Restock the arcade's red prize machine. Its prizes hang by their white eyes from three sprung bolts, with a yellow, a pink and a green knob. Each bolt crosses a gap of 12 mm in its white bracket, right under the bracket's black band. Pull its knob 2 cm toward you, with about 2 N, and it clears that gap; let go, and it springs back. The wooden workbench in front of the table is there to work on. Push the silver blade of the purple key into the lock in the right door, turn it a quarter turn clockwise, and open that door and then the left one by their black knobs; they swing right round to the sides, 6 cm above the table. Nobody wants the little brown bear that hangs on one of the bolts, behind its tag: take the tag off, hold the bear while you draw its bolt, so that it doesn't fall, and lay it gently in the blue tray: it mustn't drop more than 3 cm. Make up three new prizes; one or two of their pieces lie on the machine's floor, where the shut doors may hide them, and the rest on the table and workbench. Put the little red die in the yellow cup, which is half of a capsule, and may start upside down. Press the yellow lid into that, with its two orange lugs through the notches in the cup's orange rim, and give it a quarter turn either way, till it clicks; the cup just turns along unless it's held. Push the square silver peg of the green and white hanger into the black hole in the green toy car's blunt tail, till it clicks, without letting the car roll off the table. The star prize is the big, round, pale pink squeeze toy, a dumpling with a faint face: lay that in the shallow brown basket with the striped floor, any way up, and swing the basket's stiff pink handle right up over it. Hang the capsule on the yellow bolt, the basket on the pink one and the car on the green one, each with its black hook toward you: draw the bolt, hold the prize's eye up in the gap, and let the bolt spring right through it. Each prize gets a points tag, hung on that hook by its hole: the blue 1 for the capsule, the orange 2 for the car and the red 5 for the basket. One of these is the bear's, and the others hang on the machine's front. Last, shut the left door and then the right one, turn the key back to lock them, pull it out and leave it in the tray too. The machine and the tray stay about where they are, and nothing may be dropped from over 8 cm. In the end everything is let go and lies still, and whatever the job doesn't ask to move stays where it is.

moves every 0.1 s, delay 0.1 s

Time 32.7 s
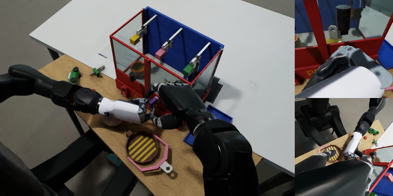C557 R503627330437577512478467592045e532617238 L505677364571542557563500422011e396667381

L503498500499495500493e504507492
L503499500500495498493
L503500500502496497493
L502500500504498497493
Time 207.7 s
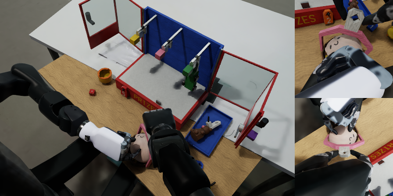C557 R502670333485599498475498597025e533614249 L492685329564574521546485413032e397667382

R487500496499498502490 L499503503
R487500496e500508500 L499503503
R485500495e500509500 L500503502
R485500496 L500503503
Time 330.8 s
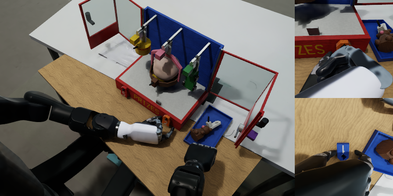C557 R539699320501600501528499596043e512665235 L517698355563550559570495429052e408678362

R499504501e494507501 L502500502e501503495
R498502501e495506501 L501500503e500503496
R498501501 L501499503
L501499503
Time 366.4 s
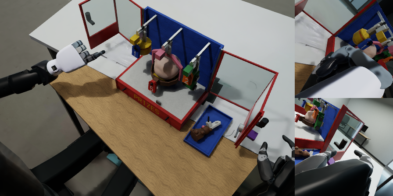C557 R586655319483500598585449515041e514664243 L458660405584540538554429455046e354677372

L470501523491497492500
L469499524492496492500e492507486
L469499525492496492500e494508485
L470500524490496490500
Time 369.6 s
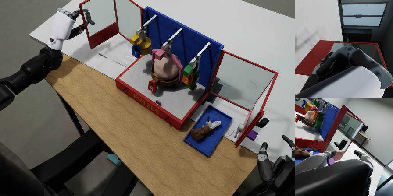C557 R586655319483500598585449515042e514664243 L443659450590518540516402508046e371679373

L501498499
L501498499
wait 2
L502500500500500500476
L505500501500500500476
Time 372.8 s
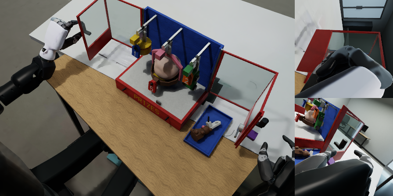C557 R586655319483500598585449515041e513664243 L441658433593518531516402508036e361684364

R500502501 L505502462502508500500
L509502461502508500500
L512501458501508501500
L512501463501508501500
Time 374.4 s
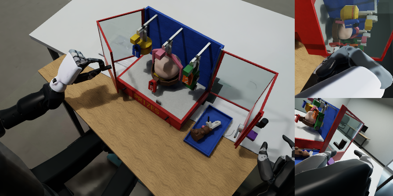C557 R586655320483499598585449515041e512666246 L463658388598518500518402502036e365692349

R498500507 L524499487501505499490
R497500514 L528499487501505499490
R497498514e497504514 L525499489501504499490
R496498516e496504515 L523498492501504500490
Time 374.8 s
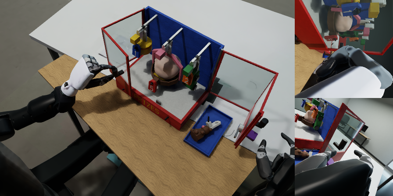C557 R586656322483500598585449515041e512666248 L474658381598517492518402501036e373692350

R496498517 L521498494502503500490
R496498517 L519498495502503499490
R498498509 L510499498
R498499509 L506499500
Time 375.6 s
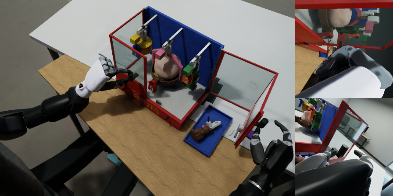C557 R584655331482499598585449515041e511667255 L486658377597518486518402499035e384691351

R499500506 L503500501
R498499506 L505499500501502499500
R499499506 L507499500
R499499505 L508500499
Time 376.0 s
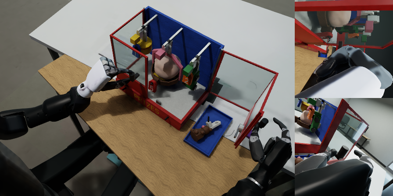C557 R583655333482499598585449515041e511667256 L487658377597517485517401499035e385691352

R499499503 L507499500
L506499500
L506499500
L505500500
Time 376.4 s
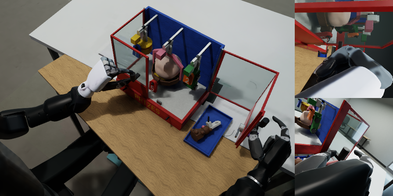C557 R583655334482499598585449515041e511667257 L487658377597516485516401499034e385691352

L504501499
L503503498
L503503498
L503503498
L503503498
L503503498
L503503498
L503503498
L503503498
R501500501500500500472 L503503498500501501525
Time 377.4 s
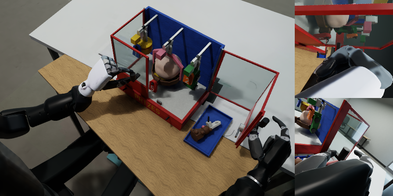C557 R583655334483499598585449515041e511667257 L488657378598516485516401499030e386690352

R503500502500501500472 L503503498500501501525
R502500501500500500490 L503504498500501502513
R501500501499500500492 L503506497500501503505
R500500500499500500492 L503507497
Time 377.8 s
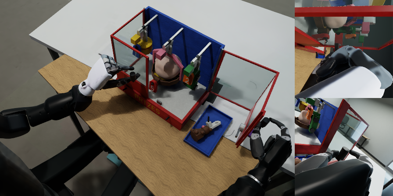C557 R584655334483499599585450514023e511666258 L488656378598515485515401499045e386690352

R500501500500500500492 L503506496
L503506496
L503507496
L503506497
L503506496
L503507496
L503506496
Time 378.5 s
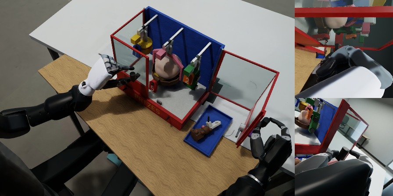C557 R584655334483499599585450514023e511666258 L488656378598515485515401499045e386690353

L503506496
L503507496
L503507496
L503506496
L503506496
L503506496
L503506497
R493499497 L493505498
R487500494500499500490 L483503499
R476499489 L472501502499501501500
R468501486500498500490 L463499506498500499500
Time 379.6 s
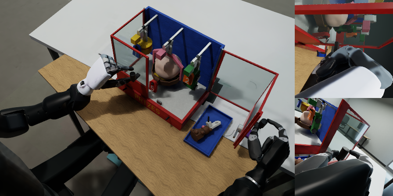C557 R581655333483500599585450514023e509669255 L486656377597517483517401499046e384690353

R475501490 L472502509
R474502491500498500490 L476503510495499501500
R468501491500498500490 L475501510491500501500
R467501492 L474500509492499500500
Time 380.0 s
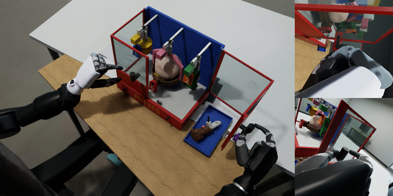C557 R571655329481500598585450517023e503675248 L478655377597515479517402505046e377691352

R466502494500498500490 L475502509492499500500
R463502496500497501490 L475502509490500500500
R466502497 L476502509491499500500
R466502500500498500490 L476502508492499501500
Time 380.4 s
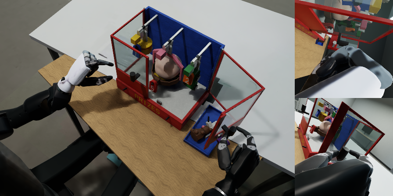C557 R558655328478500598584450519023e495680242 L471654379596512475517403518046e370692350

R464502502500498500490 L475502508490499501500e475498499
R466501503 L476501509492499500500e477498499
R466501506501498501490 L476502508492499501500
R465501509501498501490 L476502508490500501500
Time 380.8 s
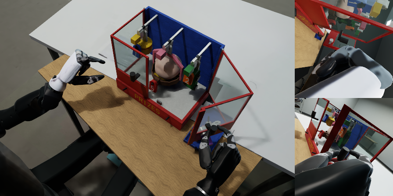C557 R545655329476500597584449521023e487684240 L464654381596509472518407531046e364692349

R467500509 L476501509492499501500
R467501512500498501490 L476501509492498501500
R467501515500498501490 L475500509490499501500
R470500515 L477501508491499501500
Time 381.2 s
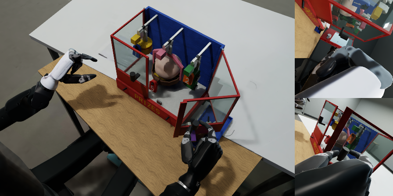C557 R533655333473500596583449523023e481687241 L458653382595505469519412543046e358692347

R471500518501497501490 L477501509492499501500
R471500521 L476501508491499501500
R474500520500498501490 L477501509492498501500
R475501523 L477501508491499501500
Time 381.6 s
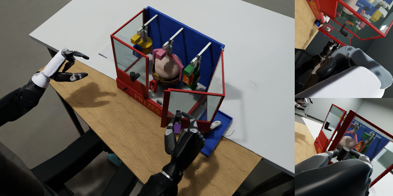C557 R522655340471500596582449525023e475690246 L451653383594501467520419555046e352691345

R475501526500498502490e481505526 L476501508490499501500
R477500524500497501490e481504526 L477501508492498501500
R480500525500497502490 L480501507494498501500
R483500524 L483502506495499502500
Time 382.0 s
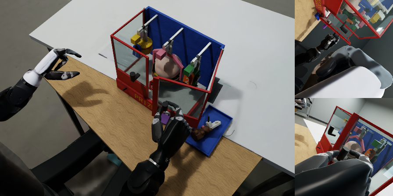C557 R513655349469500595581449527023e470691254 L445652385594496465521426565046e347690344

R485500522 L485501506496499502500
R490500516500499501490 L488501506498498501500
R492500514 L492501505e496500495
R494501513500499501490e489500516 L494501505e499501495
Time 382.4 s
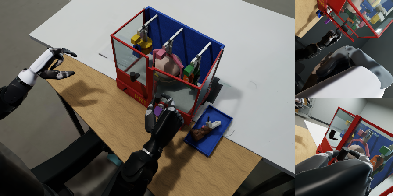C557 R508655356467500594581449528023e467691260 L442652385594496465522430568046e344689343

R495501511e488500516 L495500504
R497501507 L495500504
R497500506501499502490 L495501504
R498501507 L496500503
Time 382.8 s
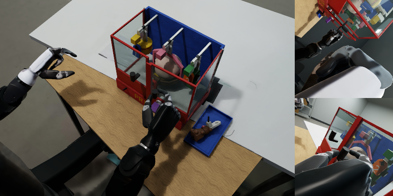C557 R507655359466500594581449529023e464691264 L441653386594496465522431568046e344689342

R498501508 L497500502
R498501508499499501490 L498500501
R498501506
R500501504e495499506
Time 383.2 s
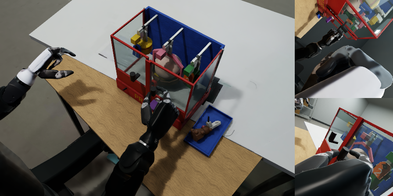C557 R505655362465500594581449530023e464691266 L440653386594496466521430569046e343689342

R500501502e495500505 Le503502497
Le503502497
hold
hold
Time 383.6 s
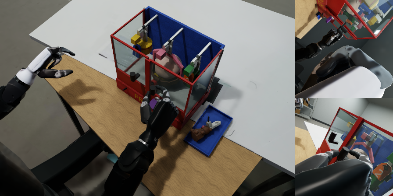C557 R505655363465500594581449530023e463691267 L440652387594496467521430568046e344689342

hold
R500501502
R499501504
R500501503
hold
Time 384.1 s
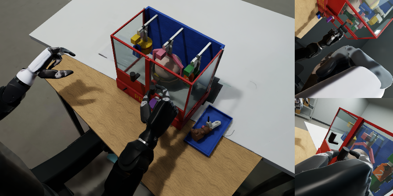C557 R505655363465500594581449530023e463691267 L440653386594496467521430568046e344689341

hold
hold
R501501501500500501519
R501500500500500501519
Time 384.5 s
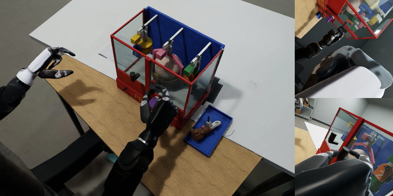C557 R505655363465500594581449530024e463691268 L440653386594496467521430568046e344689341

R501501500500500500510
hold
hold
hold
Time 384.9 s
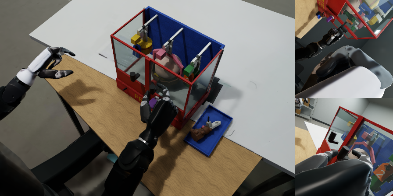C557 R505656364465500594581450531032e463691267 L440653386594496467521430568046e344689341

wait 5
R505500487
R510500473
R513502470498503495500
R511509474495505490500
R504511485494506485500
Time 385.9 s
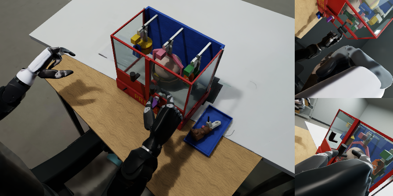C557 R508654356466501594579446529032e464692262 L440653386594496467521430568046e344689341

R501513492493507483500e494502490
R496513498492506483500e491502495
R495513500493506485500
R494513501494506485500
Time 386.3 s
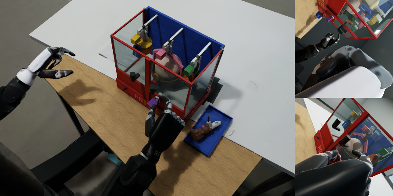C557 R509658353479518596567431528032e463692258 L440653386594496467521430568046e344689341

R494514502493506484500
R494515502493506484500
R494514502493506484500
R494515502492506484500
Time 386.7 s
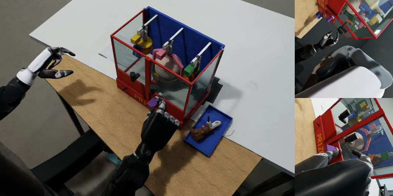C557 R507662353494530595551419528032e462693256 L440653386594496467521430568046e344689341

R494514503493505484500
R494514502493505484500
R494514502493505485500
R495510501496503491500
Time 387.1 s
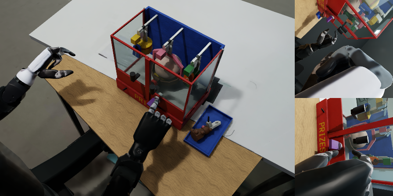C557 R505666354511538592532411533032e460693255 L440653386594496467521430568046e344689341

R497509501497503493500
R498509501496504491500
R496510501495504490500
R497507501497503494500
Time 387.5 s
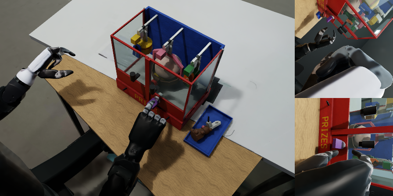C557 R504669355521541589521409537032e459693254 L440653386594496467521430568046e344689341

R497507501497503494500
R497508501496505491500
R497506501497503495500e490501503
R498504500
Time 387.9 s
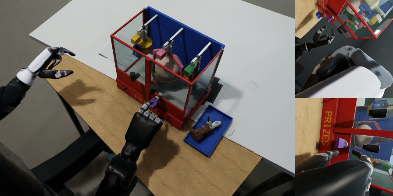C557 R503671355530542586513409540032e458693254 L440653386594496467521430568046e344689341

hold
hold
hold
hold
R502505506500500500495
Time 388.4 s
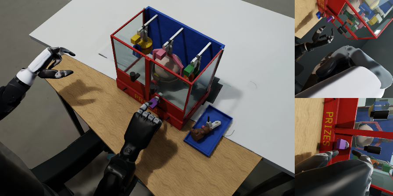C557 R503672355530542585514409540032e456693255 L440653386594496467521430568046e344689341

R504508510500500500495
R504508511
R504504510
R503503509
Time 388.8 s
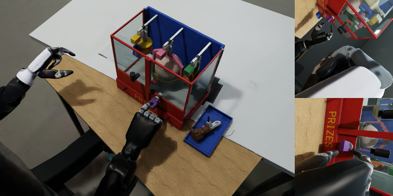C557 R504676358530544585514410541032e457693257 L440653386594496467521430568046e344689341

R503503508
R502502506
R503501506
R503501507
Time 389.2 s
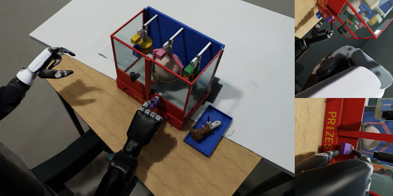C557 R504678360530544585514410541032e457693259 L440653386594496467521430568046e344689341

R503501506
R502500504
R502499502
R502498500
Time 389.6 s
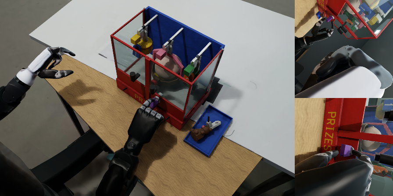C557 R505678362530544585514410542032e458693261 L440653386594496467521430568046e344689341

R501499500
hold
hold
R501499500500500500469
R500499500500500500469
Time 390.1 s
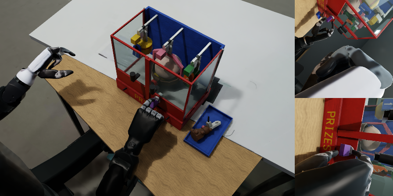C557 R505678362530543585514410541023e458693261 L440653386594496467521430568046e344689341

R500500500500500500491
R500502500499500500491
R500501500499500500491
hold
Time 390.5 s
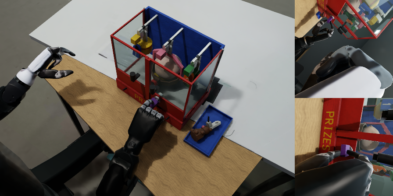C557 R505678362530543585514410541013e458693261 L440653386594496467521430568046e344689341

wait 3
R502501502
R504500505500500499491
R504500505
R503501503497500495492
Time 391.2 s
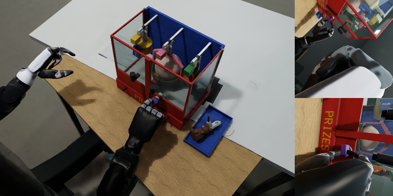C557 R505677363530542585513409540013e459692261 L440653386594496467521430568046e344689341

R503501503494500491492
R502501503492500486492
R502501503490500484492
R503501503490499483492
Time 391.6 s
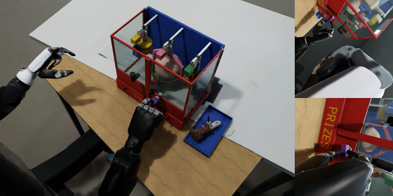C557 R505677363537544582500412547013e462692260 L440653386594496467521430568046e344689341

R503501502490498483492
R503500502490498482492e515497497
R503500502489498482492e515497497
R504500502490498483492
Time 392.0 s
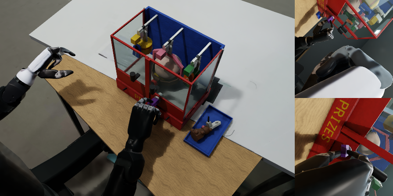C557 R505678363547544576478422559013e468691258 L440653386594496467521430568046e344689341

R503500502490498483492
R503500502489497483492
R503499502489497482492
R503499502489497482492
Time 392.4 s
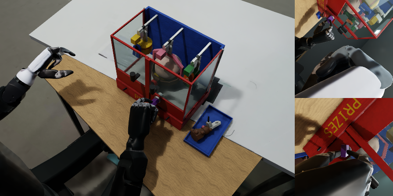C557 R505678363555543572460438568012e474690256 L440653386594496467521430568046e344689341

R503499502489497482492
R503499502488496482492
R503499502488496483492
R503499501488496483492
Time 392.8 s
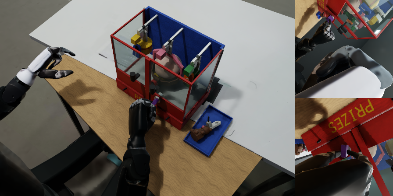C557 R506678363562540568445460573012e483687254 L440653386594496467521430568046e344689341

R503499501488496482492e535482498
R502499501488496482492e538478499
R501498501487495481492
R502498500488495483492
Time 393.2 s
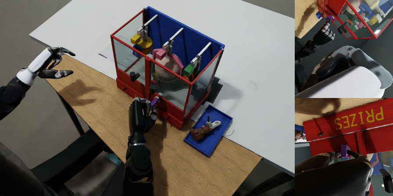C557 R505678363567536565435486575012e494681253 L440653386594496467521430568046e344689341

R501498500489496486493e532475503
R500499500492498489493e530476504
R500498500493497490493
R501498501494498492493
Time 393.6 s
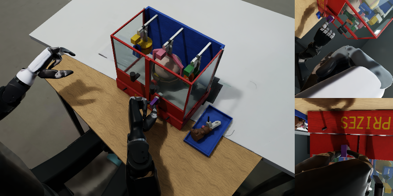C557 R506678363571533562433507574012e504674254 L440653386594496467521430568046e344689341

R499499501495499493493
R499499501497499495493e514486505
Re512487503
hold
